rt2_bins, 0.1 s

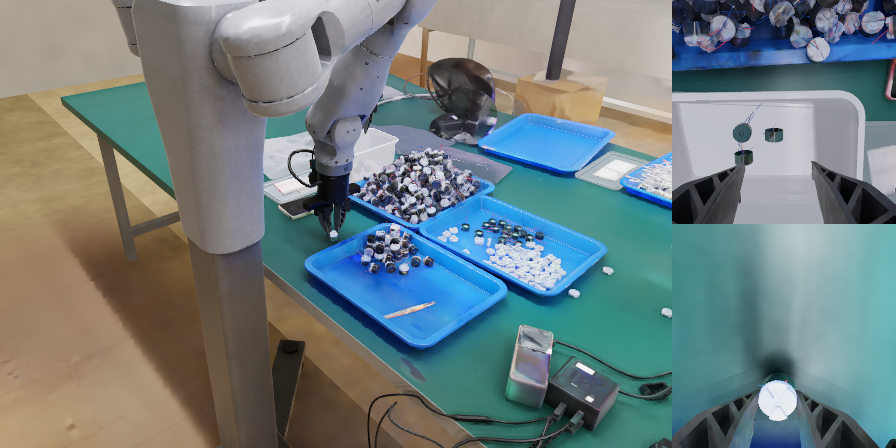R 253 -1 24, 0 0 -100, 100 0 0, 18. L 512 212 132, -1 -5 -100, -100 0 1, 37. Camera -391 -798 651, 55 66 -51, 77 -63 0

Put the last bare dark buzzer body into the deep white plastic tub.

0 129 128 132 131 131 124 255 124 127 128 121 128 128 138
